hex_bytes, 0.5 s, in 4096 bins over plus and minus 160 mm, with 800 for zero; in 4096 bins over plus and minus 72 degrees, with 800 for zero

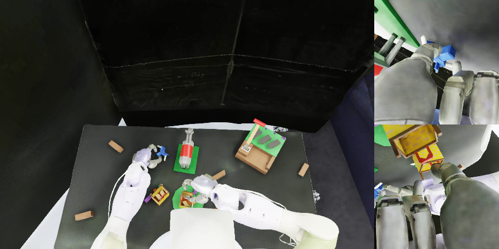R 12 1156 282, -50 86 -10, 28 5 -96, 27, tips -40 -85 194, -37 -117 193, -18 -81 94, 4 -77 91, 19 -89 78. L -143 1264 505, 48 82 31, -53 -1 85, 32, tips -44 81 195, -41 121 194, -19 77 97, 5 76 97, 19 85 80. Camera 1285, 1 88 48, 100 -1 0

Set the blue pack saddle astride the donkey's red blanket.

800800800800800800B01800800800800800800800800800800800800800800800805805869800800800A38800800800800800800800800800800800800800800800
